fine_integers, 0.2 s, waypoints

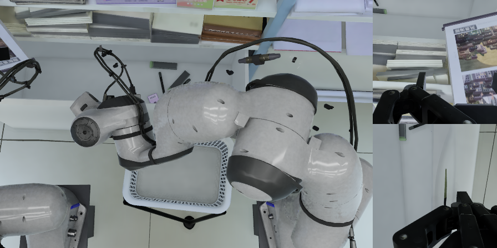R 293 183 339, 37 -3 -93, -93 2 -37, 0. L 348 422 675, 47 0 -88, -2 100 -1, 89. Camera -3 -8 1453, 23 -3 -97, -1 -100 3
29289,18287,33943,-19936,20534,-4058,5,34784,42175,67467,-257,26471,-111,8880

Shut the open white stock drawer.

40121,18671,33650,-19042,19664,-5277,38,34785,42173,67469,-256,26471,-111,8880
